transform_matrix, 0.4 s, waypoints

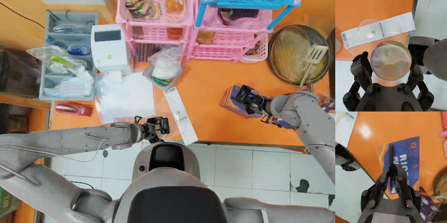R 408 -337 176, 19 32 -93, 87 -50 0, 6. L 271 42 104, 11 -61 -78, -98 -18 0, 103. Camera 285 13 931, 10 0 -100, 4 -100 0
right matrix: 0.464 0.866 0.187 0.408 0.804 -0.500 0.322 -0.337 0.372 0.001 -0.928 0.176; gripper: 0.006
left matrix: 0.135 -0.984 0.112 0.271 -0.770 -0.176 -0.613 0.042 0.624 -0.004 -0.782 0.104; gripper: 0.103

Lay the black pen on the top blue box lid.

right matrix: 0.463 0.867 0.184 0.408 0.805 -0.498 0.323 -0.338 0.372 -0.001 -0.928 0.176; gripper: 0.000
left matrix: 0.140 -0.984 0.110 0.271 -0.772 -0.178 -0.611 0.043 0.621 0.000 -0.784 0.090; gripper: 0.097
